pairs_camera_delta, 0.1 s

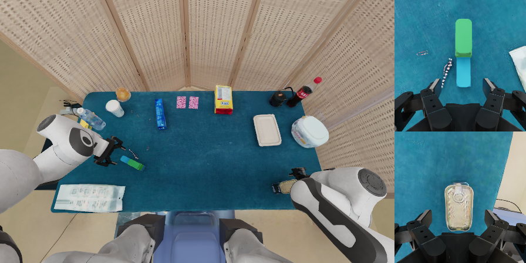R 442 245 695, 0 36 93, 20 91 -35, 85. L -388 119 762, 25 45 86, -41 85 -32, 66. Camera 853, 1 -37 -93

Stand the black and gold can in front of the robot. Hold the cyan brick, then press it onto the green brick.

R: position x=-3 y=+13 z=+27 rotation rx=-0.6 ry=-0.4 rz=+0.1 | L: position x=+9 y=+23 z=+37 rotation rx=-0.9 ry=-0.6 rz=+0.8
